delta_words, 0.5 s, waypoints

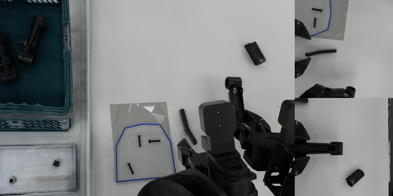R 407 785 206, -2 74 67, 100 -1 5, 30. L 281 737 129, 9 87 48, 97 -20 17, 32. Camera 846, 23 93 28, 97 -24 0

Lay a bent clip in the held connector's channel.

R left 24 up 64 away 11 tipnear 1 ccw 46 tipright 1 close 30 L right 25 down 12 away 2 tipaway 0 close 1
